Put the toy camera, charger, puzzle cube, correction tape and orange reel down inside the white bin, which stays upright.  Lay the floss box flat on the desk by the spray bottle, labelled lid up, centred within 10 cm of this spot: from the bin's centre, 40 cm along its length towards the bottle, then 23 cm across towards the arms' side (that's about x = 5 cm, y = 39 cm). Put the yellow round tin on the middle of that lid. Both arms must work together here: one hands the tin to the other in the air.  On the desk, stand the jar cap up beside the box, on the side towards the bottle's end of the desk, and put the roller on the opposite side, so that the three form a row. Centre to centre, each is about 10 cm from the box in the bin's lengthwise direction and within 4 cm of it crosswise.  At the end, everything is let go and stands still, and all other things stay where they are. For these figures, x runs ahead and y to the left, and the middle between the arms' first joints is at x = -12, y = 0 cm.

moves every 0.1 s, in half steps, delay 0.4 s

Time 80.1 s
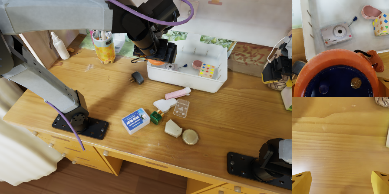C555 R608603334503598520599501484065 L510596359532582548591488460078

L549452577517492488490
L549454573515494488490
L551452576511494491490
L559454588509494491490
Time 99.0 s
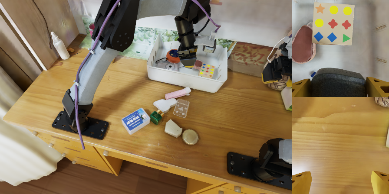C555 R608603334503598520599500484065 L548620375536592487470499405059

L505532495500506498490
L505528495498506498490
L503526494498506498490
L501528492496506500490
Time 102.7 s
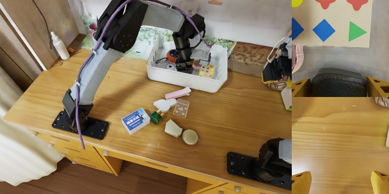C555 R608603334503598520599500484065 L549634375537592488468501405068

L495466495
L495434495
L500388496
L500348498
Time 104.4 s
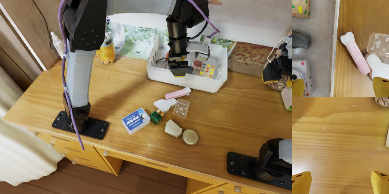C555 R608603334503598520599500484065 L532610355524597491485495401079

L436470455505454507500
L432470452505454509500
L425472448503452512500
L421474449501454512500
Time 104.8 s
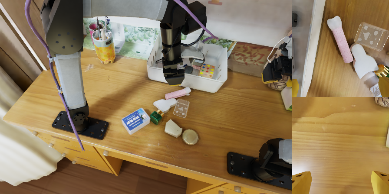C555 R608603334503598520599500484065 L524609346519598497501497400089

L417476447500452514500
L413478446500452516500
L417480449500454516500
L413480446498454516500
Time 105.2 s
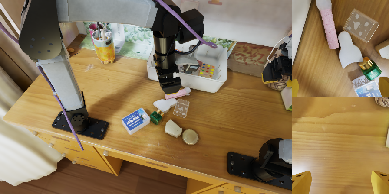C555 R608603334503598520599500484065 L517608337515599500518498402089

L411482446498452516500
L409482446498454516500
L416496452499460512500
L425506463501466510500
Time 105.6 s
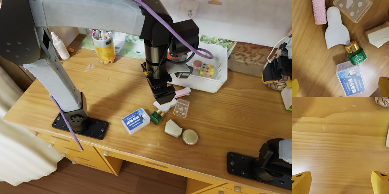C555 R608603334503598520599500484065 L508607327508600500533497406089

L434514472501472508500
L449510478503478506500
L462502488502482502500
L477502495504486498500
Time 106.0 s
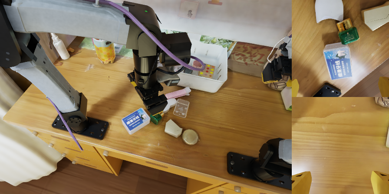C555 R608603334503598520599500484065 L499608317503600498547497412089

L486502504504486496500
L491506505504490496500
L496504504503490494500
L499504506503492494500
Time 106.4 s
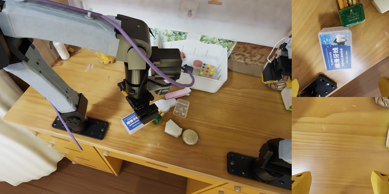C555 R608603334503598520599500484065 L492612313497600498553500415089

L499504506503492494500
L499504506503492494500
L497500506503492494500
L499496506503492494500
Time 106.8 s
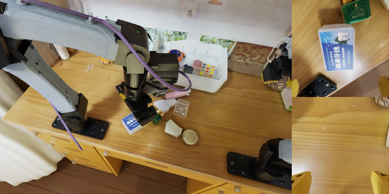C555 R608603334503598520599500484065 L491615313496600498554500416089

L499492506503492494500
L499490506503492494500
L495490505504492496500
L495488505504492496500
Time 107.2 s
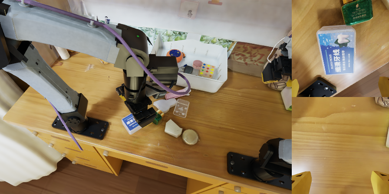C555 R608603334503598520599500484065 L491617313497600498554500416089

L495488505504494496500
L495488505504494496500
L495488505504494496500
L495488507504494496500
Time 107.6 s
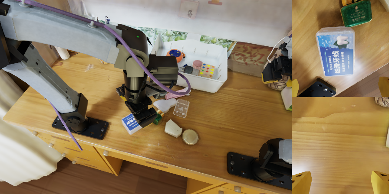C555 R608603334503598520599500484065 L491617313497600498555500416089

L495488507504494496500
L495488505504494496500
L495488505504494496500
L495488507504494496500
L495488507504494496500
L495488507504494496500
L495488507504494496500
L495488507504494496500
L495490505504494496500
L495492505504494498500
L493498505
L493500505
L493500505
L495500505
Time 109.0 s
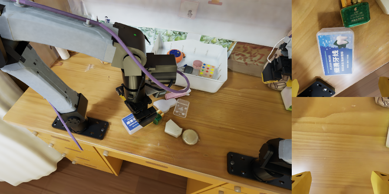C555 R608603334503598520599500484065 L491616313500600498556499417089

L495500505
L496530504
L496560504
L498556504
L511556505
L519552506
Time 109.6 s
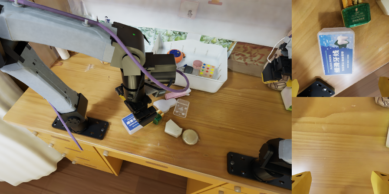C555 R608603334503598520599500484065 L491616313500600499556499417089

L517558504
L513552505
L515542504
L515528504
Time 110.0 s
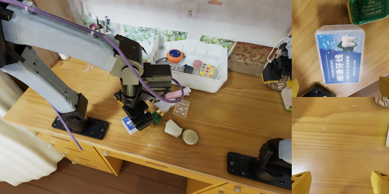C555 R608603334503598520599500484065 L489624313498600498557500418089

L513524505
L509524505
L504526504
L502528504
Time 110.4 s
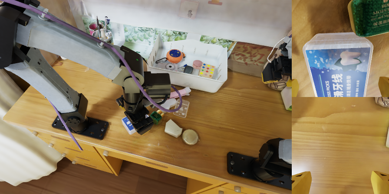C555 R608603334503598520599500484065 L489632313499600499557499418089

L502526504
L502526504
L502520504
L502514504
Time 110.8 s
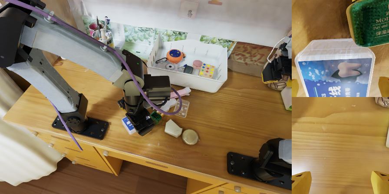C555 R608603334503598520599500484065 L490634313500600499557499418089

L502510504
L500508504502500502460
L498508504500500504460
L498508504500500504460
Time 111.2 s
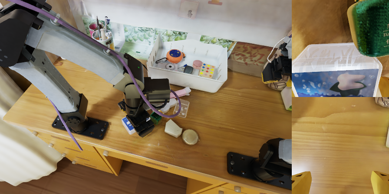C555 R608603334503598520599500484065 L490637313500600499557499418089

L498508504500500504460
L498508502500500504460
L500508502500500504460
L500508502
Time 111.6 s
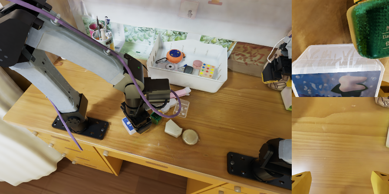C555 R608603334503598520599500484065 L491637313501600499557499418058

L498508504
L500508504
L500508504
L500508502
L500508502
L500508504
L500508504
L500508504
L500508504
L500508504
L498474502
L498442502
L478432521502496502490
L458432539502492500490
L432444552500488504490
L416464556501486508490
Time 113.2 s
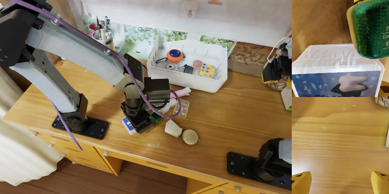C555 R608603334503598520599500484065 L491636313500600499557499418058

L408480555499484512490
L403490552497482512490
L425494533497490512490
L429494531497492510490
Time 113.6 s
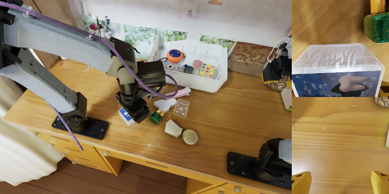C555 R608603334503598520599500484065 L488627319505600500563497423058

L428496535497492508490
L415496546497482506490
L433496528497492506490
L436496524497494506490
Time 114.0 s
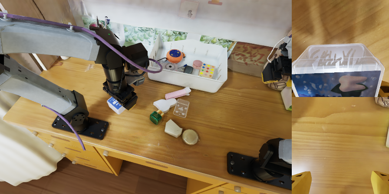C555 R608603334503598520599500484065 L477626329503600500574498432058

L435498528495494507490
L420498540495484505490
L441498525495494505490
L445500525495496505490
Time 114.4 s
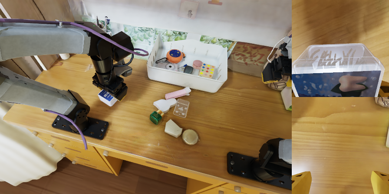C555 R608603334503598520599500484065 L467625337502600501582499443058

L443500529494494503490
L431500544494484501490
L454496538498492500490
L460494549504496498490
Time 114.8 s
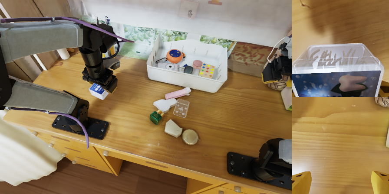C555 R608603334503598520599500484065 L457625344501600502589500454058

L457490563508494497490
L441492578508484497490
L459492565510492497490
L467504558510498499490
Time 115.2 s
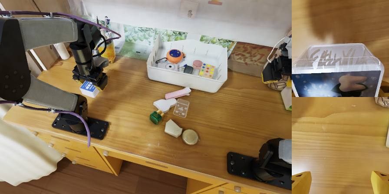C555 R608603334503598520599500484065 L447628347499600496593500464058

L470512550510502499490
L468518550508500499490
L470516550510500499490
L479508545510502499490
